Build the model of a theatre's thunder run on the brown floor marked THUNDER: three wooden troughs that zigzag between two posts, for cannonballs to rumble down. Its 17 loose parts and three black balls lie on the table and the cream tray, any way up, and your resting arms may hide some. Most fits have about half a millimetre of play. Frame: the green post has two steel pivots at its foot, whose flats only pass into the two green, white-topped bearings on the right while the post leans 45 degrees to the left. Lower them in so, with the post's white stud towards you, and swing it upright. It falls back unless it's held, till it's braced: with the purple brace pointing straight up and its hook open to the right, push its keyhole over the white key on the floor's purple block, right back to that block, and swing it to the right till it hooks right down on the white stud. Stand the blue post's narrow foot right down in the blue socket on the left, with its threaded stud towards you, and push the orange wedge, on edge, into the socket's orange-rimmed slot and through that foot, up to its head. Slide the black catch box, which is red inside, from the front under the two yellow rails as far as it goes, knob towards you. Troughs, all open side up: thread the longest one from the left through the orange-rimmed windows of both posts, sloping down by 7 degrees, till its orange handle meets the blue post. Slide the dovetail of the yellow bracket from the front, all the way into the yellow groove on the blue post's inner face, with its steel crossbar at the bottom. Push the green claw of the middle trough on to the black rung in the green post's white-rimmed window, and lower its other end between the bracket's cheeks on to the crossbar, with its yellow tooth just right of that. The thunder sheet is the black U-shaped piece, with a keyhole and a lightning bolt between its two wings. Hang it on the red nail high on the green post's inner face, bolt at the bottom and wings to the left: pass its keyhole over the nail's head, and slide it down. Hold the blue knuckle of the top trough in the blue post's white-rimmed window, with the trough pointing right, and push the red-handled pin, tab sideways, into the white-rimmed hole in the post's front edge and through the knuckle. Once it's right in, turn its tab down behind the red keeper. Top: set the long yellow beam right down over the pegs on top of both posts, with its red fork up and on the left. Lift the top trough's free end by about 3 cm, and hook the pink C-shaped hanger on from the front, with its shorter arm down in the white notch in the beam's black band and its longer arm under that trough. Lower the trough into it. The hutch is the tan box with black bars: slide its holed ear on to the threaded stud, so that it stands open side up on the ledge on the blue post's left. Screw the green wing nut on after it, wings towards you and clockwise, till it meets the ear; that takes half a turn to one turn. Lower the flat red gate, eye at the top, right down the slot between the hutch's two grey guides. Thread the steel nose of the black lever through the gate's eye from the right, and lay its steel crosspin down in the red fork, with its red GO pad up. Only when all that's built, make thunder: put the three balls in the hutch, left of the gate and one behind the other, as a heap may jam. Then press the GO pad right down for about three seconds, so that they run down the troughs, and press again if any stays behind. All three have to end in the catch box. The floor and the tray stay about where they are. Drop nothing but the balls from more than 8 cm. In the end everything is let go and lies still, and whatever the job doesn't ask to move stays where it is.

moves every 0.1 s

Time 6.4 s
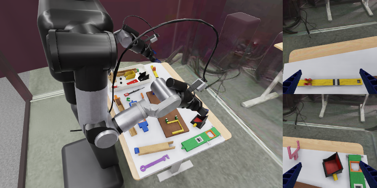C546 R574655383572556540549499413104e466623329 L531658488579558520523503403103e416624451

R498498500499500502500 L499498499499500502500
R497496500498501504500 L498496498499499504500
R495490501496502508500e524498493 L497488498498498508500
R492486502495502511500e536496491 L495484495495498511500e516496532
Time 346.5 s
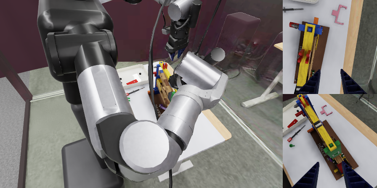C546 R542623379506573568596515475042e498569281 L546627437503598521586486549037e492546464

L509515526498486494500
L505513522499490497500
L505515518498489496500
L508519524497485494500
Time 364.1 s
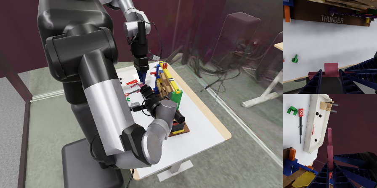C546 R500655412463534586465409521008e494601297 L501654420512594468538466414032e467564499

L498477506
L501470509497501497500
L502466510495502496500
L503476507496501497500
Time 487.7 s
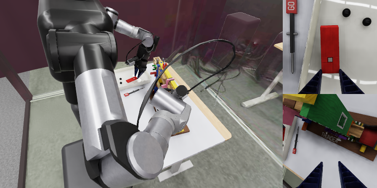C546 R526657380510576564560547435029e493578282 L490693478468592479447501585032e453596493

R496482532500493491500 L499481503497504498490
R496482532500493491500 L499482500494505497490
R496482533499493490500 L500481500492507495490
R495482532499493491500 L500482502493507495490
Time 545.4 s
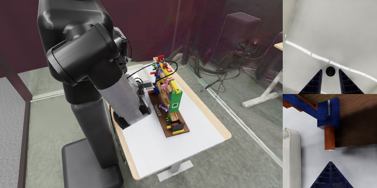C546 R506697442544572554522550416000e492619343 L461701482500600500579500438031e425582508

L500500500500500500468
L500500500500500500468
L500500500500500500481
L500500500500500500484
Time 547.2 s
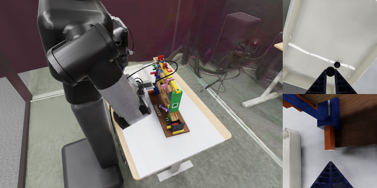C546 R506697442544572554522550416000e492619343 L466682480502600498575498434016e425570511

L534454492499509495490
L536455492499509495490
L538456491498510495490
L540457491499511494490
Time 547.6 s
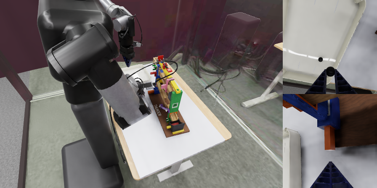C546 R506697442544572554522550416000e492619343 L480665476507600494565491424016e430563512

L541459492499511493490
L542461490499511494490
L545464490499511493490
L548467488499512492490
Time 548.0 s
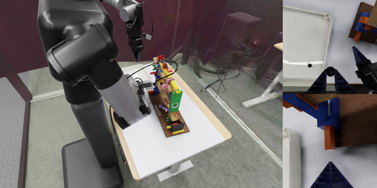C546 R506697442544572554522550416000e492619343 L497650471514599490550484415016e437561512

L542475490500511494490
L537481491500509494490
L533485493500508495490
L521490496500505497490
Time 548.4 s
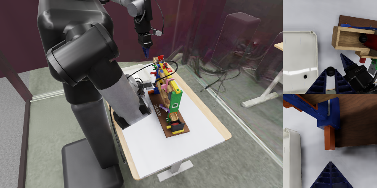C546 R506697442544572554522550416000e492619343 L510644467520597488537481409016e445562510

L518492496500504497490
L518494496500505497490
L519494495500504497490
L516495497500503498490
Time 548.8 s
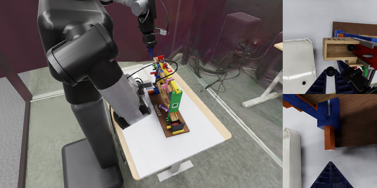C546 R506697442544572554522550416000e492619343 L517642465522596486531480407016e449563509

L513495497500503498490
L511496498500502498490
L509497498500502498490
L508497498
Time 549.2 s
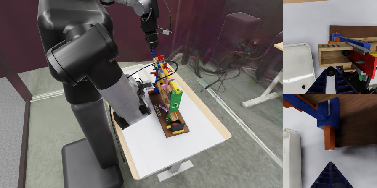C546 R506697442544572554522550416000e492619343 L521641464524596485528479406016e451563508

L509497499500502498490
L509497499500503498490
L508497499
L505497499
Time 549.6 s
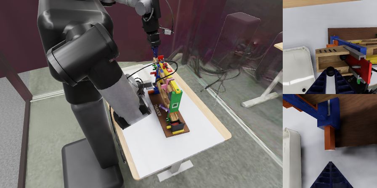C546 R506697442544572554522550416000e492619343 L523641464525596485525478406016e453564507

L502498500
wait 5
L501500500
L501502500
L502504499
L502507498
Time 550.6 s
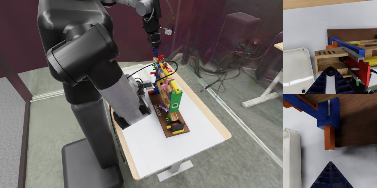C546 R506697442544572554522550416000e492619343 L524641464525595484524478406016e453564507

L500507499
L500507500
L501508500
L500507499
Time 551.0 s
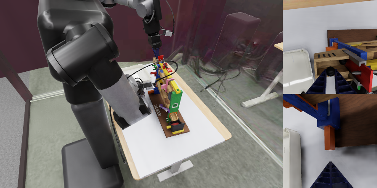C546 R506697442544572554522550416000e492619343 L525643463526595484524478406016e454565506

L500508499
L501508499
L500508499
L500507499
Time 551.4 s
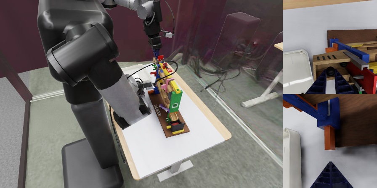C546 R506697442544572554522550416000e492619343 L525645463526595484525478406016e454566506

L500508499
L500507499
L499506500
L500505500
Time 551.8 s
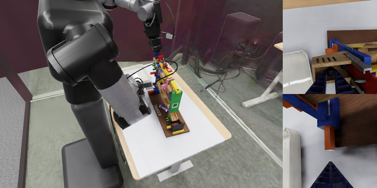C546 R506697442544572554522550416000e492619343 L526647463526595484525478406016e455567505

L499504500
L499503500
L499503500
L499502500
L499502500
L499502500
L499502500
L499502500
L499502500
hold
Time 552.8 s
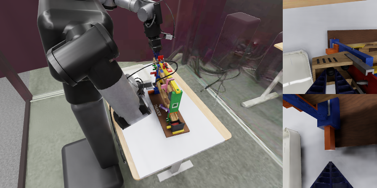C546 R506697442544572554522550416000e492619343 L526648463525596485525478406016e455568505

hold
L500500499500500500514
L500500500500500500507
L500500500500500500505
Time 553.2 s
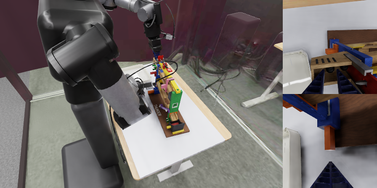C546 R506697442544572554522550416000e492619343 L526648463525595484524478406023e455568505

hold
hold
hold
hold
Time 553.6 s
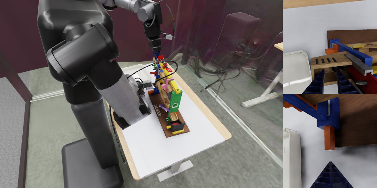C546 R506697442544572554522550416000e492619343 L526648463525595484525478406023e455568505

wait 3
L499497501
L498494501
L495487502
L494481503
L486484504500498501500
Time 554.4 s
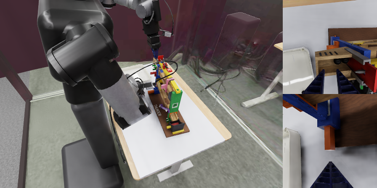C546 R506697442544572554522550416000e492619343 L523643464525596485526478406023e452565507

L477490505500496502500
L470501504500494503500
L467510504500493504500
L470512503500495503500
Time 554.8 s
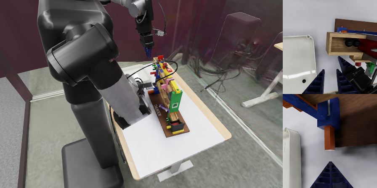C546 R506697442544572554522550416000e492619343 L511644466522597487535480408023e445562510

L471515503500495503500
L470518502500494504500
L470519502500494504500
L471520501500494504500
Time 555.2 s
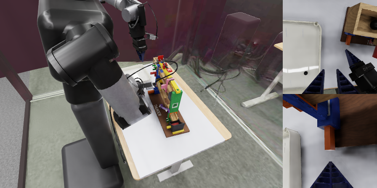C546 R506697442544572554522550416000e492619343 L500652468518598489544482412023e439563511

L471522501500493504500
L472522501500493504500
L474524501501493504500
L474525500501493504500
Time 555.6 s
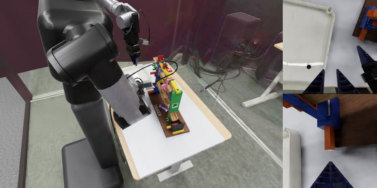C546 R506697442544572554522550416000e492619343 L489661470514599493554486417023e434565512

L474525498500494504500
L475526498500494504500
L476527498500493504500
L477526499500493504500
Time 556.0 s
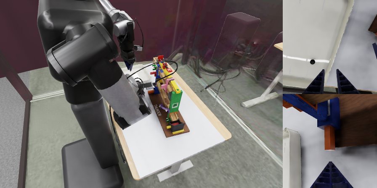C546 R506697442544572554522550416000e492619343 L480672470509599495563490423023e431570511

L476526500501492504500
L476527500501492504500
L477526500501493504500
L487516500500495502500
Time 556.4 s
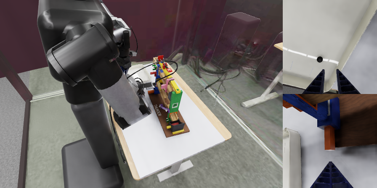C546 R506697442544572554522550416000e492619343 L471682471504600497571495430023e429575510

L489512499500496502500
L489512501501495502500
L487513500501495502500
L490510500501496501500
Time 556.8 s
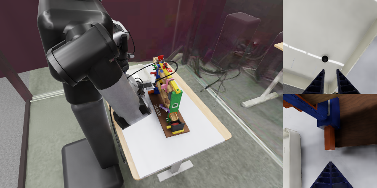C546 R506697442544572554522550416000e492619343 L466686471502600499575498434023e428577509

L493508499500497501500
L495507499
L497504500
L497503499500499501500
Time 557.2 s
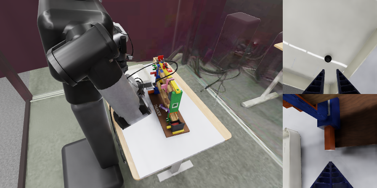C546 R506697442544572554522550416000e492619343 L464689471501600499577499436023e427578509

L496504500500498501500
L495505500500497501500
L495506500
L497504499
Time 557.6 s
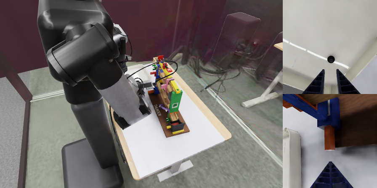C546 R506697442544572554522550416000e492619343 L463690472500600500578500438023e426579509

L499501499
hold
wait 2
L501508498500499500509
L501514497500499500509
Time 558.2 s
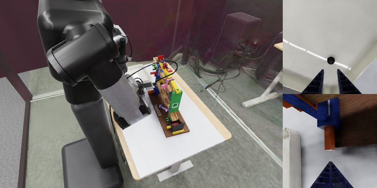C546 R506697442544572554522550416000e492619343 L463692471500600500579499438028e427581508

L499515497500500501506
L499513499
L500511500
L500509500
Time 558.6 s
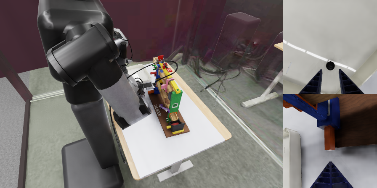C546 R506697442544572554522550416000e492619343 L463697471500600500579500439031e428584507

L499508500
L499507499
L499507499
L500507499
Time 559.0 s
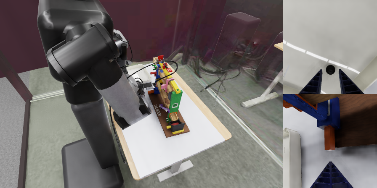C546 R506697442544572554522550416000e492619343 L463700471500600500579500439031e428586506

L499504500
hold
hold
hold
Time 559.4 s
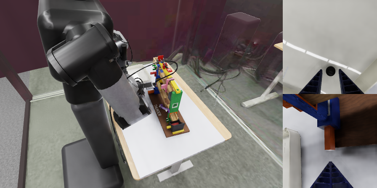C546 R506697442544572554522550416000e492619343 L463700471500600500579500439031e428586506

L500501499500500500468
L500500500500500500468
L500500500500500500481
L500500500500500500484
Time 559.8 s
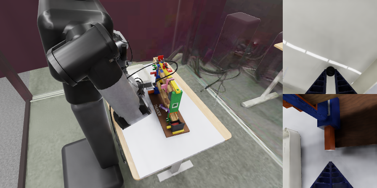C546 R506697442544572554522550416000e492619343 L463701471500600500579500438016e428586506

L500500500500500500484
L500500500500500500484
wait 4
L500497500
L500494500
L500486500
L502479500
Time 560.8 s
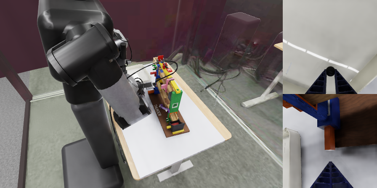C546 R506697442544572554522550416000e492619343 L462697471499600500579501439016e428584507

L510471499500502498490
L515466498499504498490
L524462498499506497490
L531460498499508495490
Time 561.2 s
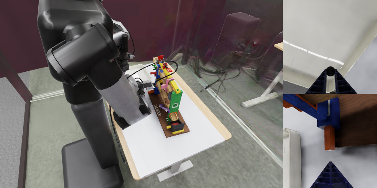C546 R506697442544572554522550416000e492619343 L468684470501600498575498434016e429576510

L537458497498509494490
L538458497498510495490
L540459497499511494490
L541460497499511494490
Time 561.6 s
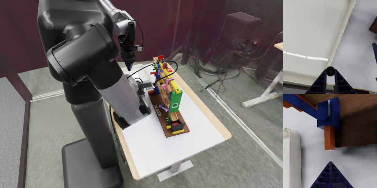C546 R506697442544572554522550416000e492619343 L482667468507600494563491423016e434569511

L542461497499511494490
L544462498499511493490
L545464497499511493490
L546466496499511493490
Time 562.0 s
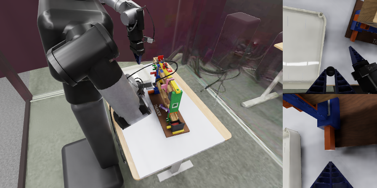C546 R506697442544572554522550416000e492619343 L499653466514598490549485414016e441564511

L547468496499512492490
L548470496499512492490
L538478497500509494490
L527485498500506496490
